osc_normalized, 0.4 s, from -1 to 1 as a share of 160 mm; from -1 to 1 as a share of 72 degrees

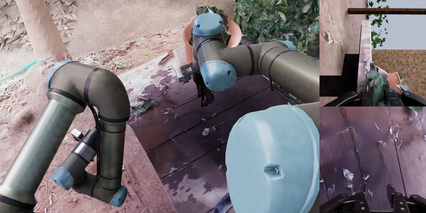R 526 -23 101, 0 -1 -100, 93 37 -1, 38. L 487 303 14, 94 -34 0, 0 0 100, 16. Camera -11 -23 833, 55 16 -82, 17 -98 -8

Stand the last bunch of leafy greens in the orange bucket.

[-0.495, -0.539, -0.071, 0.000, 0.003, -0.012, 0.12, 0.059, -0.075, 0.552, 0.004, 0.014, 0.007, 1.00]
